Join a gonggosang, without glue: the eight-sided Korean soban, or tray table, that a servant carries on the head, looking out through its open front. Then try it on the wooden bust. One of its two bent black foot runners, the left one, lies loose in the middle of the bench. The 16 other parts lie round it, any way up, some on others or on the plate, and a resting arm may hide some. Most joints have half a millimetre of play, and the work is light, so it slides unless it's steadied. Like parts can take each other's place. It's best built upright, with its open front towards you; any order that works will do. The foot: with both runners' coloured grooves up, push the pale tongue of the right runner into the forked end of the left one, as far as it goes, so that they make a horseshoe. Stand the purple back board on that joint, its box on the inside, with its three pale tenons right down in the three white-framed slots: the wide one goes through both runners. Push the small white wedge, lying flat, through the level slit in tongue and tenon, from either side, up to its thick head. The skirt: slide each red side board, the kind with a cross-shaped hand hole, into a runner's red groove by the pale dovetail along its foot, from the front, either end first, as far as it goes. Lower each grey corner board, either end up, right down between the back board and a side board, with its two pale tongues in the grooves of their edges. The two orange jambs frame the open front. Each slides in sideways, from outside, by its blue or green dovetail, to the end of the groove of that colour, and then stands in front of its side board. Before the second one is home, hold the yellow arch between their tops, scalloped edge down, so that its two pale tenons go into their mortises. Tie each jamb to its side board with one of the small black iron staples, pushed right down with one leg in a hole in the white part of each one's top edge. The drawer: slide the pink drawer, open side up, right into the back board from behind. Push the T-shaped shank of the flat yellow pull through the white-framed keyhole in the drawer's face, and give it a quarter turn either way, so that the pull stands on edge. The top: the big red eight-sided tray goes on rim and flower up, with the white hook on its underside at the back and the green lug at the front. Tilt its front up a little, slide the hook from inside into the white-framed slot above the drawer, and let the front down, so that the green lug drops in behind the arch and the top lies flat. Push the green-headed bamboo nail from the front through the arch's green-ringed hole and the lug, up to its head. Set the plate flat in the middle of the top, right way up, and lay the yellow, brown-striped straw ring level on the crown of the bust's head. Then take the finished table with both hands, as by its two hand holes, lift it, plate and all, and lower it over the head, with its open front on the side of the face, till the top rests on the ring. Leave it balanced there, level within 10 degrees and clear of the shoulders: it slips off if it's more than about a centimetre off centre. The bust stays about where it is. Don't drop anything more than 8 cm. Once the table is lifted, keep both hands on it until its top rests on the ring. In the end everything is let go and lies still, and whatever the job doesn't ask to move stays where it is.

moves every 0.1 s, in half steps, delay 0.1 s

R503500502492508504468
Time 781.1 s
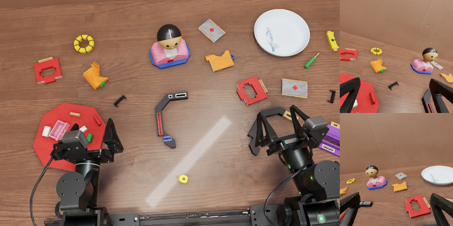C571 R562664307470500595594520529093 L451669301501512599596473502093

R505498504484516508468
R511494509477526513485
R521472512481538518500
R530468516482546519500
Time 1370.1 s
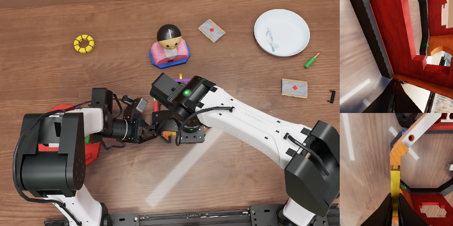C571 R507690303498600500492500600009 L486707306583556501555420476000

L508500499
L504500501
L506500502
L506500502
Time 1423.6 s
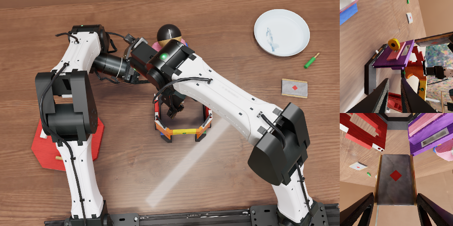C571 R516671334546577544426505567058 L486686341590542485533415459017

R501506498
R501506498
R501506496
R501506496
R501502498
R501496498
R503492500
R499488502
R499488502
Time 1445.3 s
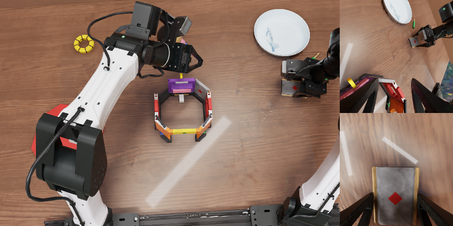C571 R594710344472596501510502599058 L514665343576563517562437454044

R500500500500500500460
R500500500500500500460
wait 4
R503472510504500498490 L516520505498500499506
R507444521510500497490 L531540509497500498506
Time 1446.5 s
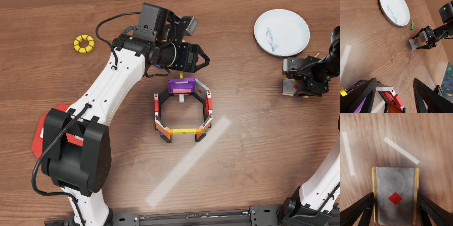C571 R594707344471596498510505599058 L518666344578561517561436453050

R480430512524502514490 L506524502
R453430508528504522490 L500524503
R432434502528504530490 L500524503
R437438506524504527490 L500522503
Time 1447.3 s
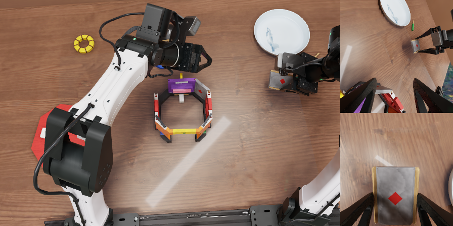C571 R579696344453587515513490599058 L520667345577562518562437453050

R412442504520506529490 L498514496
R415444501519506528490 L500510497
R412444499518506529490 L500506497
R412444499516506531490 L500504497
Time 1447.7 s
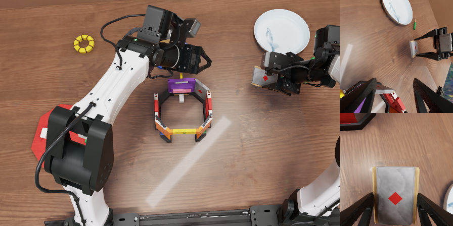C571 R565693345443579524515481597058 L519669344576563517562437454050

R414448496515506530490
R414448496514506531490
R415448494512506533490
R419450492511506532490
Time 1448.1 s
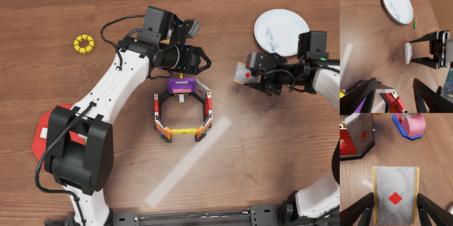C571 R553690345435569532519474595058 L519669344576563517563437454050

R448458492504506524490
R458460492504506524490
R463460499508506522490
R458460495509504520490
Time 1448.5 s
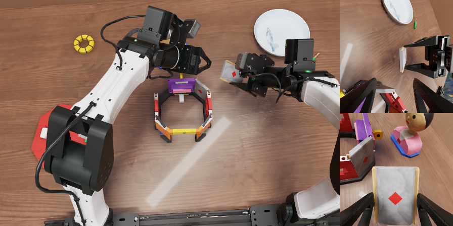C571 R542687345427557537524471593058 L519669344576563517563437454050

R464462494508502519490
R472464496508504516490
R482466496506504512490
R485472496504502511490
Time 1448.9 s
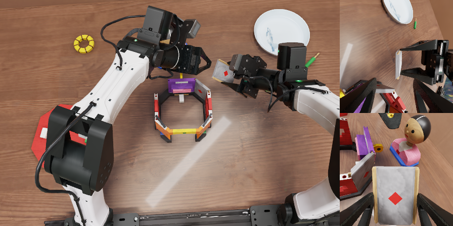C571 R537686344423550540528470591058 L519669344576563517563437454050

R486474499506502512490
R484478500507502513490
R484486498503502512490
R488490496500502510490
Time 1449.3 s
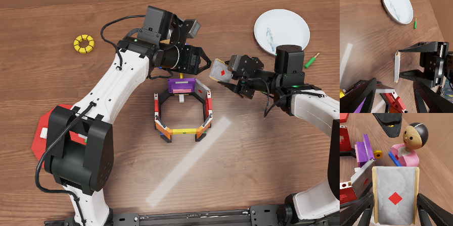C571 R535685345421545542530468590058 L519669344576563517563437454050

R492492497499500507490
R497492498
R497492500
R499494502
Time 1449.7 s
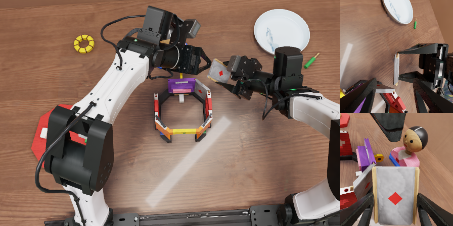C571 R533685344420542543532469590058 L519669344576563517563437454050

R499494502
R500494500
R500496500
R500496500
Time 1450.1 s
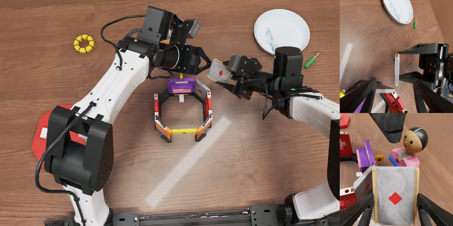C571 R533684344420542542532470590058 L519669344576563517562437454050

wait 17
L513512500498504499485
L526524500497506498484
L524524499496506499492
L524522501
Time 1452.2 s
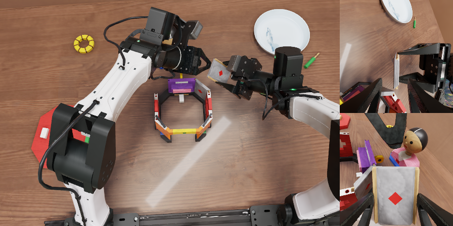C571 R533684344420542542532469590058 L521671344577562516561436454035

L525512507
L523506510
L519506508
L516502512
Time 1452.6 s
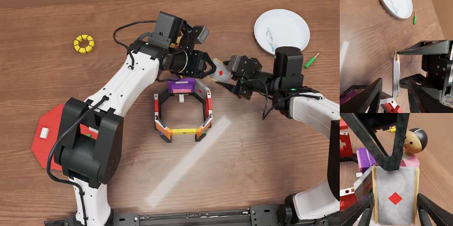C571 R533684344420542543532469590058 L525676343577562512560435453034

L516502512
L513502513
L513502513
L514500514
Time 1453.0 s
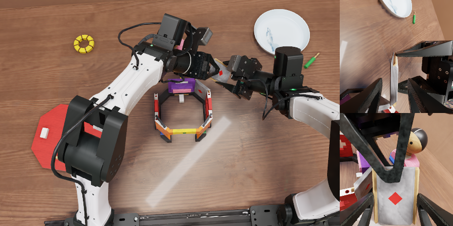C571 R533684344420542543532469590058 L528677343578562511559434454034

L512500514
L507498513
L502494514
L500492516
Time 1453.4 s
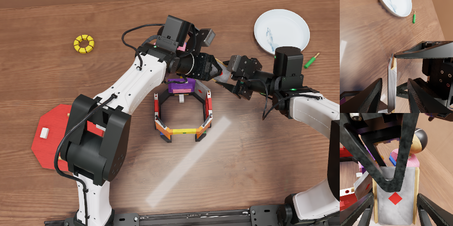C571 R533684344420542543532469590058 L529678343578562511559434454034

L500492516
L500492516
L501490511
L501490508
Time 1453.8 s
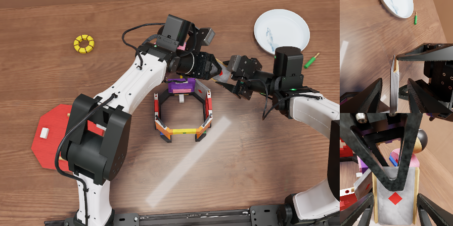C571 R533684344420542543532469590058 L529678344577563513561435454034

L502494504
L500496503
hold
hold
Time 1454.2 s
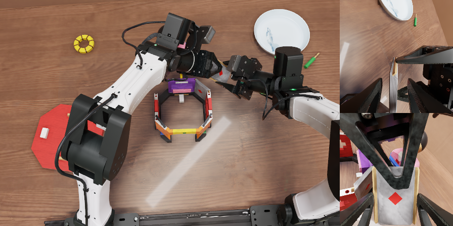C571 R533684344420541543532469590058 L529677345577563514561436453034

L496500502500500497465
L493500505500500497465
L493502502498500499488
L497502500498502499491
